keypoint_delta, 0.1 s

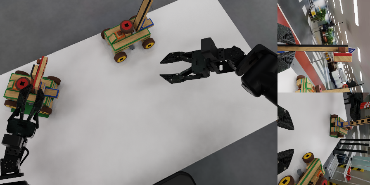R 82 880 373, -88 47 7, 8 0 100, 45. L -339 832 291, 18 -1 98, 94 31 -17, 16. Camera 1004, 0 95 31, 100 0 0

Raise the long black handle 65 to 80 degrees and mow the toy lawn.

R500500500500500496501500505 L500500500485495503514505497
